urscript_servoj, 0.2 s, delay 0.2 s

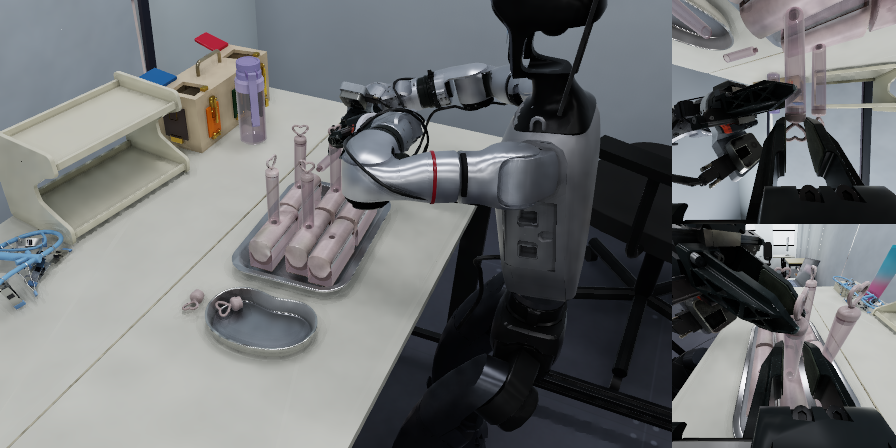R joints -67 -50 70 39 72 -15 68, 337 -54 139, 8 98 -19, 100 -8 -1, 19. L joints -91 41 -80 -21 70 -7 -62, 334 -45 173, 79 -39 -47, 44 90 1, 20. Camera -73 907 735, 32 -75 -58, -92 -40 0
servoj([-1.1733, -0.8706, 1.2209, 0.6864, 1.2545, -0.2620, 1.1929]) # right
rq_move(194) # right
servoj([-1.5897, 0.7181, -1.3996, -0.3735, 1.2157, -0.1182, -1.0818]) # left
rq_move(194) # left

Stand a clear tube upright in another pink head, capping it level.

servoj([-1.1733, -0.8706, 1.2209, 0.6864, 1.2539, -0.2631, 1.1938]) # right
rq_move(230) # right
servoj([-1.5186, 0.7270, -1.4386, -0.4275, 1.3866, -0.0279, -1.0945]) # left
rq_move(230) # left
